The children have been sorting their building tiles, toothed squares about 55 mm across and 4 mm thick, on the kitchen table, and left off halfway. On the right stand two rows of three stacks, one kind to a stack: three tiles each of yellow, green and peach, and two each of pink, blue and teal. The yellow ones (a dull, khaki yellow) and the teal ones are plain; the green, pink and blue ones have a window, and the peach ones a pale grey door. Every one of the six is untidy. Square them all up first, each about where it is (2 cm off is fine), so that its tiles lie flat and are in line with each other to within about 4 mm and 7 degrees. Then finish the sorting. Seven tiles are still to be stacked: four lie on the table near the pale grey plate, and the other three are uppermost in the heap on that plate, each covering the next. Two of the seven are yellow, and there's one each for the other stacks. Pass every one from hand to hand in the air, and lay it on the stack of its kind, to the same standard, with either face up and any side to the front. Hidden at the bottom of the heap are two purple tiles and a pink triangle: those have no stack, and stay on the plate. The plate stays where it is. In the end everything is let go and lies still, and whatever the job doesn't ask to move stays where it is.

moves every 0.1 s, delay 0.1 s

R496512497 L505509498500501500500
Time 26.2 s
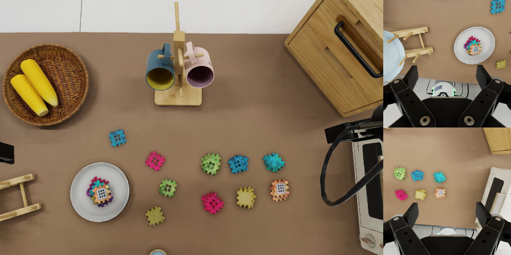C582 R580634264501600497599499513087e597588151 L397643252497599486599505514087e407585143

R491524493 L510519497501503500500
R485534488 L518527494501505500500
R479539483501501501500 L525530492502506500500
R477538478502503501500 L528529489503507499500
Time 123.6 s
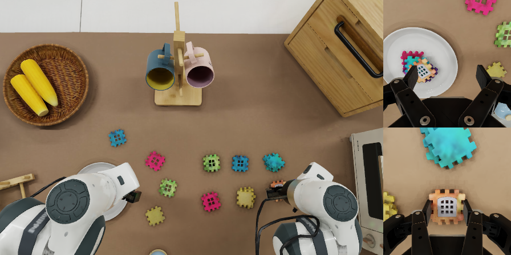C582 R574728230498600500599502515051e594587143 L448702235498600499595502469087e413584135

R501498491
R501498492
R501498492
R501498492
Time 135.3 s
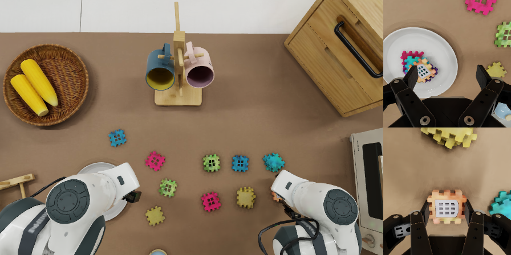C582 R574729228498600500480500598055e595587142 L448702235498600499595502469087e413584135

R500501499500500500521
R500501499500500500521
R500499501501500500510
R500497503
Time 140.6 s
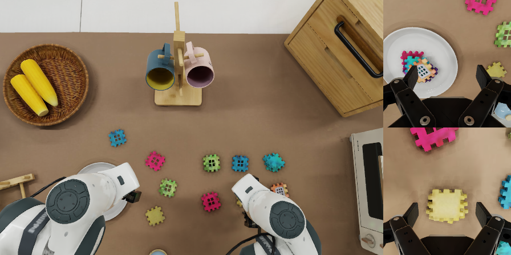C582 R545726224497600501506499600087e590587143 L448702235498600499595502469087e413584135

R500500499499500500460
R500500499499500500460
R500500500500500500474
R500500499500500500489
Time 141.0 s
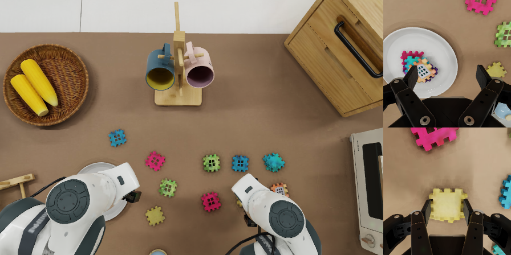C582 R546726224498600500506500600053e590587143 L448702235498600499595502469087e413584135

R500501499500500500489
R500501499500500500489
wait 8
R500497500
R500493500
R501493499500507500490
R503492498499514500490
R504493497499519500490
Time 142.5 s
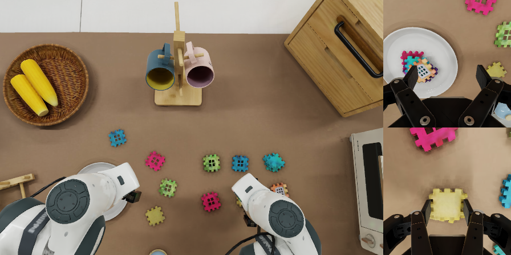C582 R545726224498600500510500600053e590587143 L448702235498600499595502469087e413584135

R505495496499522500490
R504497496500516500490
R503499496500509500490
R503499496500505500490
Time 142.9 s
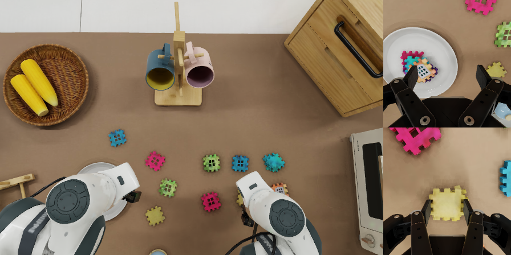C582 R546726223498600499527501596053e590587143 L448702235498600499595502469087e413584135

R503499496
R503498497
R503498497
R503498497500500500523
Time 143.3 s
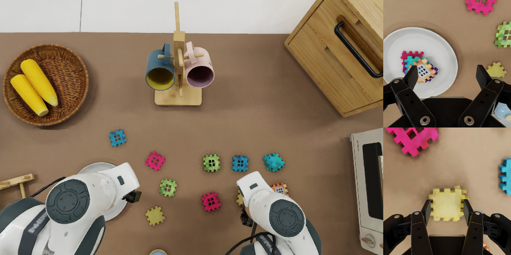C582 R546726223498600499530501595053e590587143 L448702235498600499595502469087e413584135

R503498497500500500523
R503498497500500500523
R503498497500500500512
R503498497
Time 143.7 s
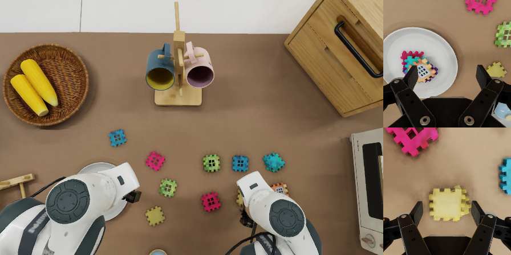C582 R546726223498600499530501595076e590587143 L448702235498600499595502469087e413584135

R503498497
R502498497
R501497498
R501497499
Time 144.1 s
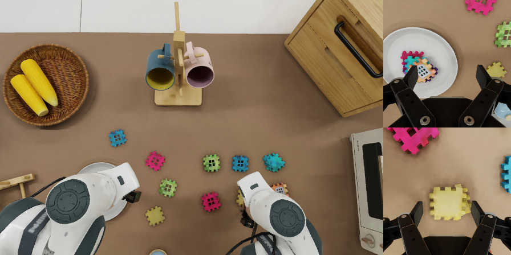C582 R547727223498600499530502595076e590587143 L448702235498600499595502469087e413584135

R501496499
R501496499
R501498499
R501500499
R501502499
R500503499
R500502500
hold
R499501502
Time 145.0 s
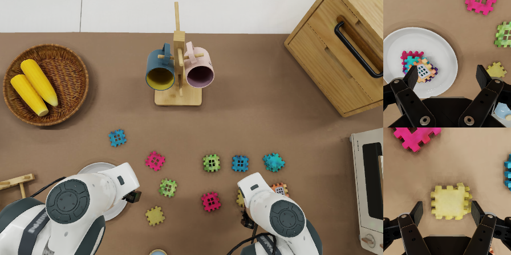C582 R547727222498600498530502595076e590587143 L448702235498600499595502469087e413584135

R499501502
R499501502
R499501502
R498501502
R498500502
R499500502
R499500503
R499500503
R499500502
R499500502
R499500502
R499500502
R499500502
R499501502
hold
R499501501501500501466
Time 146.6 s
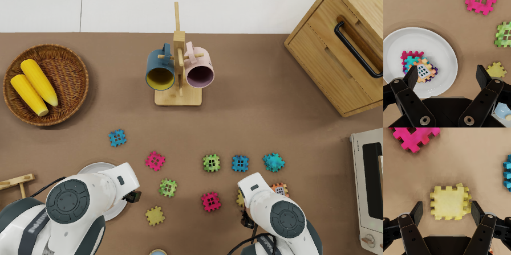C582 R547727222498600499530501595076e590587143 L448702235498600499595502469087e413584135

R499500500501500500466
R500500500500500500468
R500500500500500500485
R500500500500500500488
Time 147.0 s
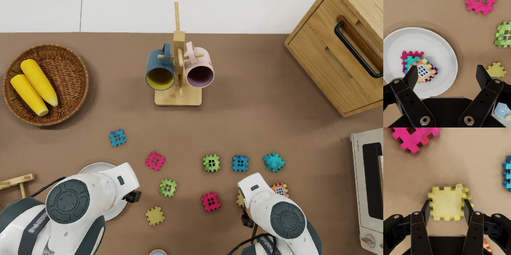C582 R547728223498600500530501595054e590587143 L448702235498600499595502469087e413584135

R500500500500500500488
R500500500500500500488
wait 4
R500497500
R500493500
R500493502500492500490
R500492503500485500490
R500493505500479500490
R500494506500476500490
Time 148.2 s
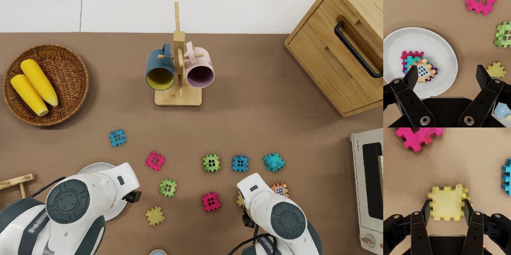C582 R547727223498600500523500597054e590587142 L448702235498600499595502469087e413584135

R500496507500474500490
R501497508500474500490
R501500507499481500490
R501502507499488500490
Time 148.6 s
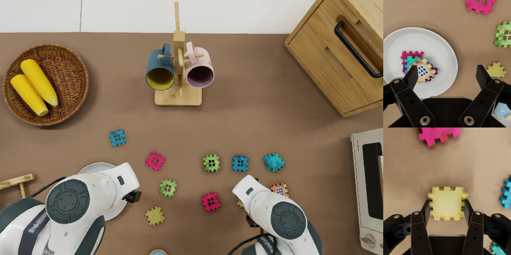C582 R547727224498600501499499600054e590587142 L448702235498600499595502469087e413584135

R501502506499493500490
R501502506499496500490
R500501506499497500490
R500501507
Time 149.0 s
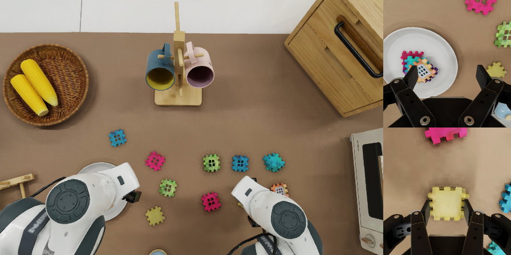C582 R547727224498600501494499600054e590587142 L448702235498600499595502469087e413584135

R500501507499497500522
R500501507499498500522
R500501507499498500522
R501501507499498500511
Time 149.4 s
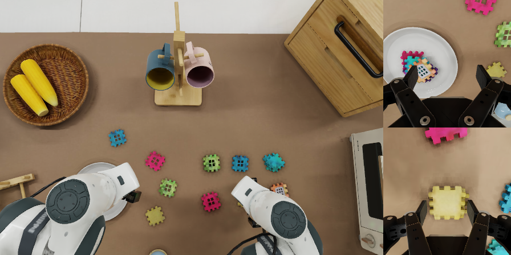C582 R547727224498600501493499600070e590587143 L448702235498600499595502469087e413584135

R501501506
R501501506
R500501506
R500501506
R500501506
R500501506
R500501506
R500503505
R500504503
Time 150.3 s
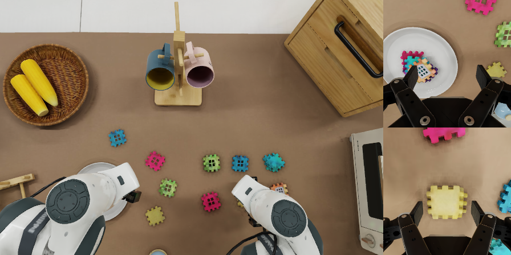C582 R547727225498600501493499600076e590587143 L448702235498600499595502469087e413584135

R499505501
R499505500
R499503500
R499502501
